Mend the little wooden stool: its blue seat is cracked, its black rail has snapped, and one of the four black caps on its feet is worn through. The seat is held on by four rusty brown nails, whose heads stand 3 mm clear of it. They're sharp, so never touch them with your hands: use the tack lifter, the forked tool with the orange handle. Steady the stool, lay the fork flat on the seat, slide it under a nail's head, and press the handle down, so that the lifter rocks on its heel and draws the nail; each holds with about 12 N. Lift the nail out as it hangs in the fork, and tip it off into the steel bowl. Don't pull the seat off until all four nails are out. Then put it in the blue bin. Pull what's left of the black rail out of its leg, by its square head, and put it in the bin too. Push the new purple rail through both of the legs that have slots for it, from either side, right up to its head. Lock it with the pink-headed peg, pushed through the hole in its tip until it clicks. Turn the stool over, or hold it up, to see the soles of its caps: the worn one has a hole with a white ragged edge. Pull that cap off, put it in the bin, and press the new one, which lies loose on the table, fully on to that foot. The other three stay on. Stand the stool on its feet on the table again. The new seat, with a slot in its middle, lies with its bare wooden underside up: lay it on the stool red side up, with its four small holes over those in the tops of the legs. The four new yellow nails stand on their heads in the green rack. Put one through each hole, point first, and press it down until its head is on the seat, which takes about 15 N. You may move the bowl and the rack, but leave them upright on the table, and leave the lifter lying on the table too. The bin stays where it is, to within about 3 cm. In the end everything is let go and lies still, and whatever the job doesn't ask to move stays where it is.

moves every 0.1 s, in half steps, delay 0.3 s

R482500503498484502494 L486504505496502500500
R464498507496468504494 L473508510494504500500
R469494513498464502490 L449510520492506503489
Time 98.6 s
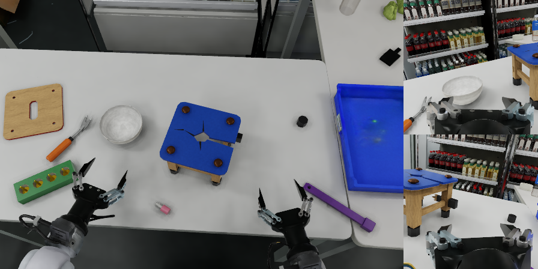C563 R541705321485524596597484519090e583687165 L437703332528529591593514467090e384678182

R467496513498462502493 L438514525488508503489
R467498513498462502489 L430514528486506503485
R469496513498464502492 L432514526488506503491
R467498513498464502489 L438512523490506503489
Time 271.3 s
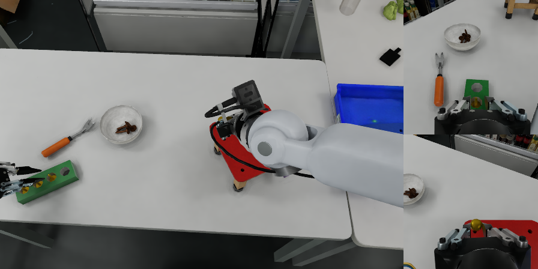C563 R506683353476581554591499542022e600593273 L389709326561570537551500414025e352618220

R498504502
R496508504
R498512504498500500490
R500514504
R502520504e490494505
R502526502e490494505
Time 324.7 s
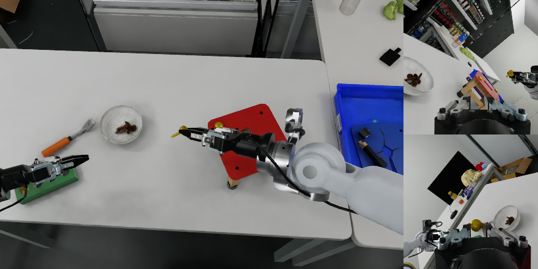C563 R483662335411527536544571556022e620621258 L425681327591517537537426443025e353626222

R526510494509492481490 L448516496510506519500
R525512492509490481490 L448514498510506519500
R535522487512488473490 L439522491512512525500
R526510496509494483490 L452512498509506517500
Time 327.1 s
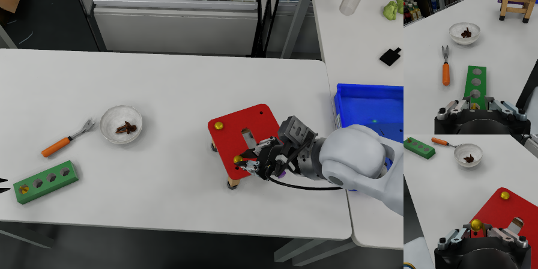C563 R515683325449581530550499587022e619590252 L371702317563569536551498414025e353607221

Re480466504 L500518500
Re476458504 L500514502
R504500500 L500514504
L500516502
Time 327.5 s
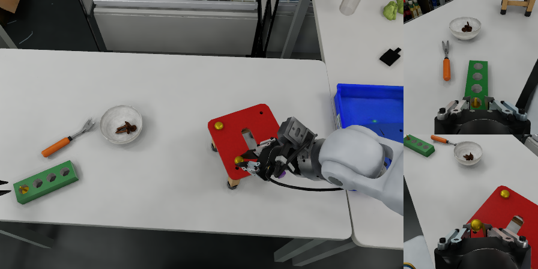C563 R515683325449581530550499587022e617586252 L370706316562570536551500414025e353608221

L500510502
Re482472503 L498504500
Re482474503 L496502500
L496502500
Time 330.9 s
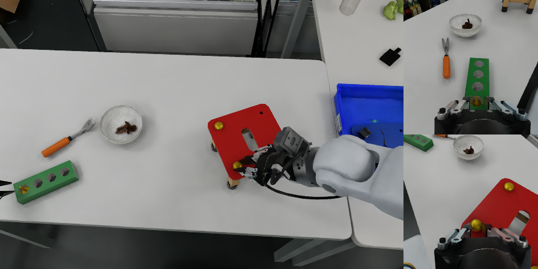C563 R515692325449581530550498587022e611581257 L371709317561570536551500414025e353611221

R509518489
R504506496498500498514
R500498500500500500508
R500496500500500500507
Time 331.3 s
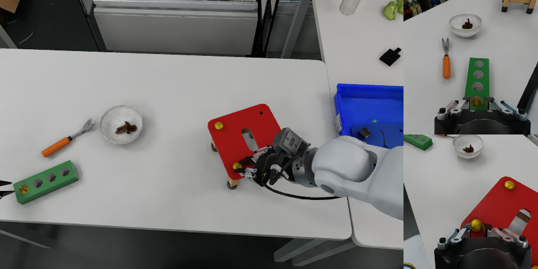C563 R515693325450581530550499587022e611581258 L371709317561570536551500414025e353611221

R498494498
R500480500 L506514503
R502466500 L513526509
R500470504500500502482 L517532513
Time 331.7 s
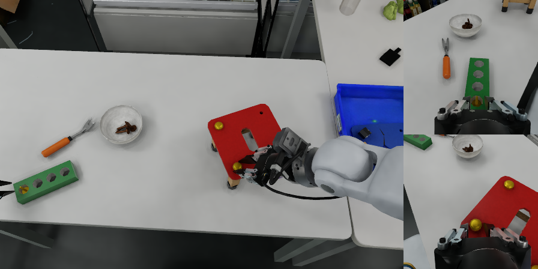C563 R515693326450581530550499587029e611581258 L371709317561570536551500414025e353611221

R496482502500498502482 L515530517
R498496502498500502483 L509514511502500500474
R498502502500500500493 L503500508502500500474
R500510498 L498496504502500500484
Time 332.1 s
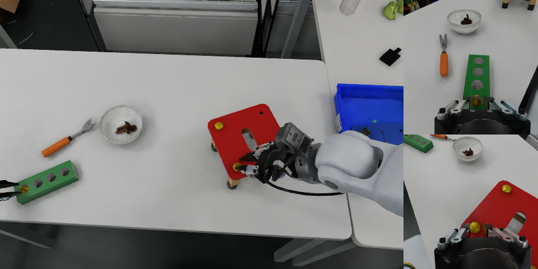C563 R515689326450581530550499587020e611579256 L373715318561571536551499414025e353616221

R500514496 L498496502502500500495
R503518492496500498500 L500476502502500500495
R509524487494500497500 L500458500500500500495
R513532485494502497500 L516442503498498494495
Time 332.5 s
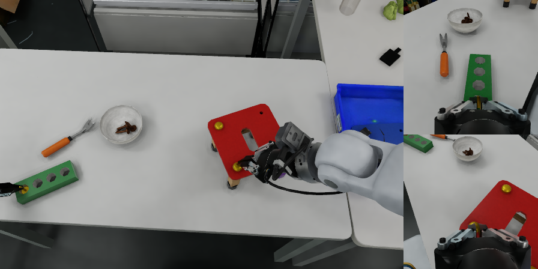C563 R515689326449581530550499587006e611580256 L374716319561570536551500414005e353618221

R516538481492502495500 L535440505493496487495
R514532481492500495500 L528460502495498490495
R514530481492500495500 L539472509495496484495
R514530481494500495500 L557474511490492475495
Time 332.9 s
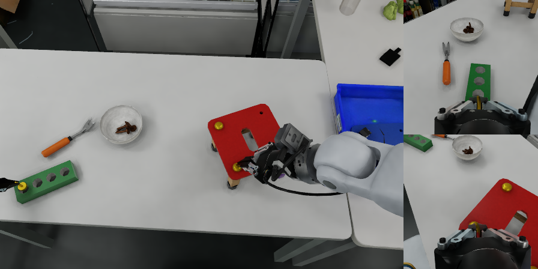C563 R515691326450581530550499587005e611581257 L376707320563569536553497415005e353613221

R514530481494500495500 L551480512492494479495
R514530481494502495500 L551478512492494481495
R514530481494502495500 L561470515490490475495
R514530481494500495500 L551478510492494479495
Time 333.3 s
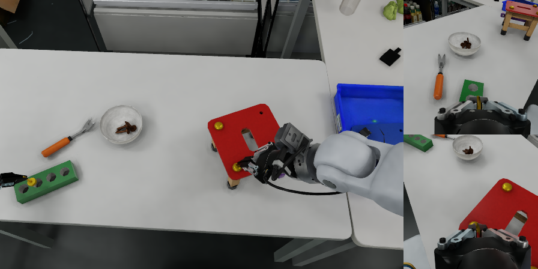C563 R515691326449581529550499587005e611581257 L384701321570562535555485418005e353613221

R507514489496500498500 L551480508492494479495
R500498498500500500500e496494500 L561472513490490473495
R498496498e496494498 L551480510492494481495
R496480498498500502500 L551480510492494481495
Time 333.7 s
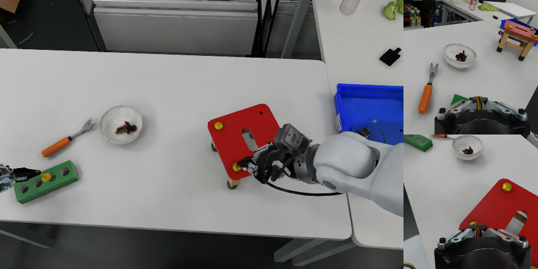C563 R515691326450581530550499587005e611580257 L393697323576555535556473422005e353616221

R496464498 L561470515490490473495
R498466502 L551480508492494479495
R486476501497506514500 L551480508492496481495
R476484500490512525500 L559472513490492475495
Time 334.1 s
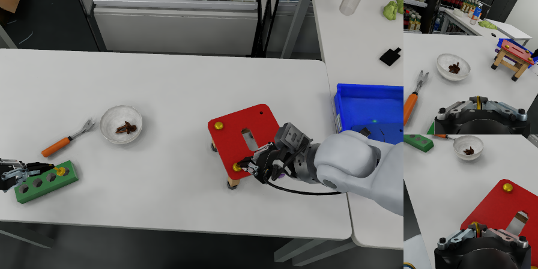C563 R515689326449581529550500587005e611580257 L405692326582543538555456429005e353619221

R482490499491508519500 L551478508492494479495
R480488506492510521505 L551480506492494479495
R472484506488514531505 L561476511488490475495
R482492503492508521500 L548486504491496483495
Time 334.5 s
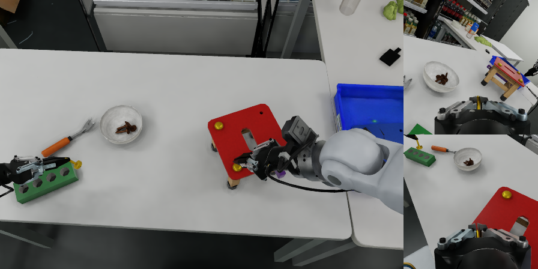C563 R513685326443577529553507584005e613581255 L414688329586533540551444435005e353622221

R482492503492508521500 L546484502493496483495
R472484506490512529500 L553474512490492477495
R472488504489516533506 L565474509490492473495
R470488504487516533506e520554498 L563474509490492475495
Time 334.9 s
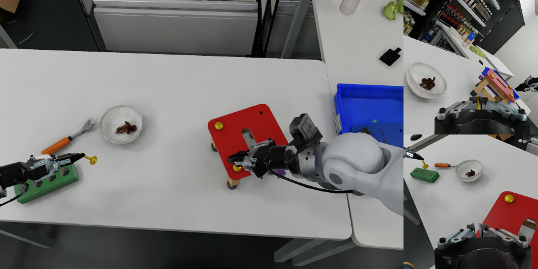C563 R508683327433569529557522579009e616587255 L424684331588522543545432442005e353626221

R470488504487514533507e518556501 L559476507490492477495
R468484507487514535500 L557476507490494477495
R470486506487514533506 L553478506492494479495e508544495
R472486504487514533500 L549478508492494479495
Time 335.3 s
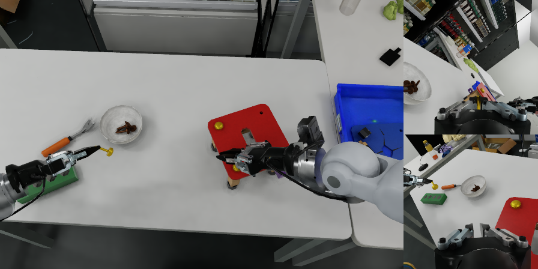C563 R502680328422555531558541571015e618595255 L435679334587510548536420451005e354631222

R472486504487516533505 L547476506492494479495
R472488504487516533500 L545478506492494481495
R468486503487514533505 L543480507493494483495
R468486503487514533500e499558508 L541480507495494484495
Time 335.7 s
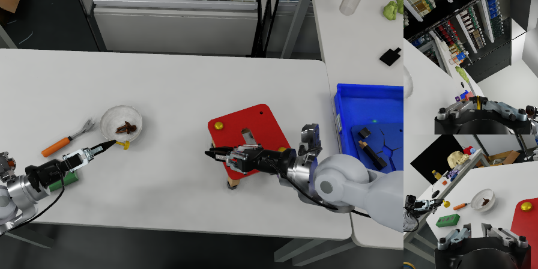C563 R496677330415538536552561560021e620604257 L445675336586500552525413459005e355639221

R468486503489514533505e497560508 L537480505495496484495
R470486502487514535500 L537480505495496484495
R468486503487512535505 L535484505495496484495
R468486503489514533500 L534484503495496486495
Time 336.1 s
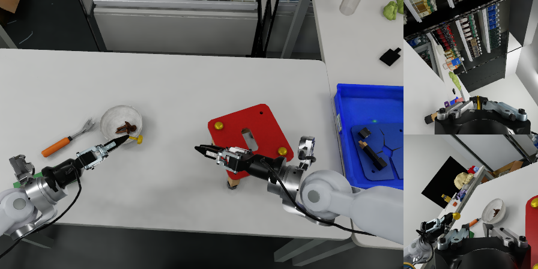C563 R490675332412521544542577548026e619613259 L453671337583493556516408464005e357645221

R472488504488514531505 L529486506495496488495
R472488500488512529500 L528484504495496488495
R482490501493506519500 L518492503497498492495
R484492501493504517500e492538501 L516492501497498492495
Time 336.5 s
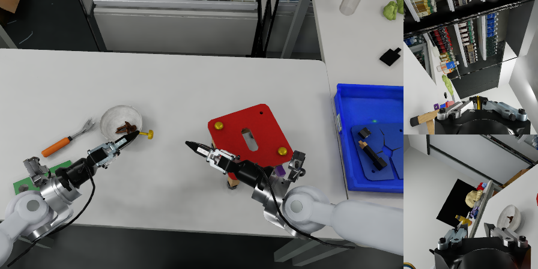C563 R486672333414506551529588538031e617623262 L458669338580488559509406468005e359651221

R487490507493508519500e492542499 L514492503497498492495
R484490503493508519500 L518492501498498494495
R490492501497504510500 L510494501
R490492503497504510505 L510492501500498496495
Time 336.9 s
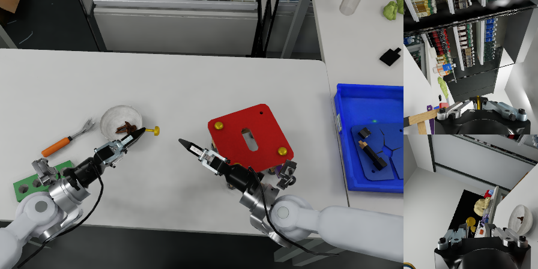C563 R481670334418495557515594530034e614632263 L463667339578484561503404471005e361655222

R490490505495506514505 L512494503498498494495
R486490501493506517500e489548493 L516492501497498492495
R490492503497506510500e495542488 L510494501
R496496502 L506498500
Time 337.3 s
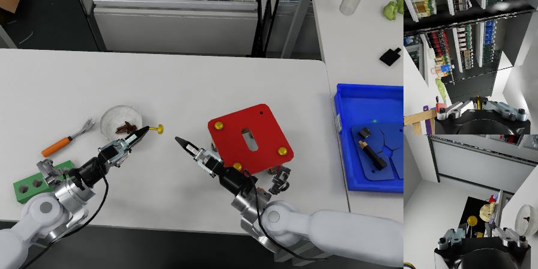C563 R479669334421490560509596527035e612636264 L464666340576483562501404472005e362657222

R500494502
R500494502
R500494502
R500496502
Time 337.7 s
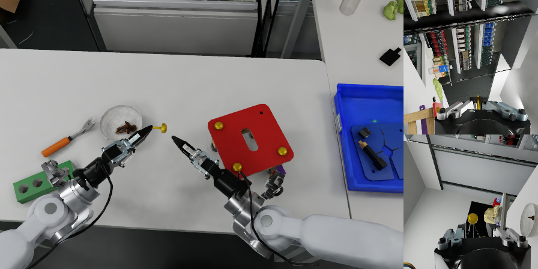C563 R477669334423487563503597524038e611643263 L466665340575481563498404473005e363659222

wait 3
R495496506500498502500
R489494511
R478492522500496504500
R468490529502494504500
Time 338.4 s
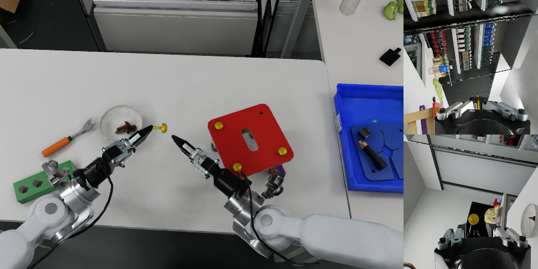C563 R477668335423486563503597525038e610643263 L467665340575481563498404473005e363659222

R474490528e481524508
R480492522e486524501
R489500511498500500462
R494500500500500500462
